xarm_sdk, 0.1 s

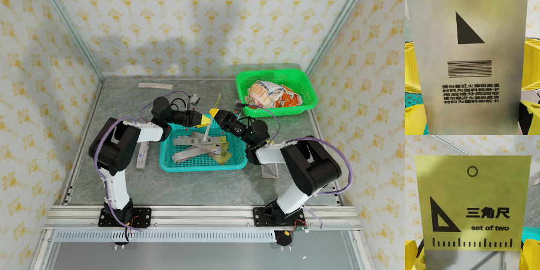R 345 -45 224, 53 83 18, 49 -13 -86, 93. L 320 -22 205, -19 -98 4, -48 13 87, 73. Camera -112 3 855, 50 -1 -87, 0 -100 0
right.set_servo_cartesian([344.9, -44.7, 224.2, -78.0, -28.3, -38.6])
right.set_gripper_position(849)
left.set_servo_cartesian([319.5, -22.4, 205.2, 87.4, -29.9, -9.6])
left.set_gripper_position(670)

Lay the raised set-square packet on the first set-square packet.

right.set_servo_cartesian([343.7, -46.8, 223.6, -77.9, -28.0, -39.0])
right.set_gripper_position(846)
left.set_servo_cartesian([321.1, -21.7, 207.1, 87.2, -30.1, -8.1])
left.set_gripper_position(618)
